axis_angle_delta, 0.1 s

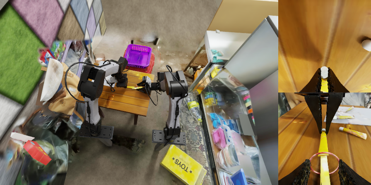R 338 -9 18, 0 97 -25, 100 -1 -2, 41. L 336 85 19, -1 -23 -97, 100 0 -1, 11. Camera -189 -34 949, 46 1 -89, 8 -100 2

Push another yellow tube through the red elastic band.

right position: 0.2 0.0 0.5; rotation: 0.17 -0.98 -0.09 1.0; gripper: 3.4
left position: 0.0 -0.6 0.1; rotation: -0.97 -0.22 -0.12 1.1; gripper: 0.0
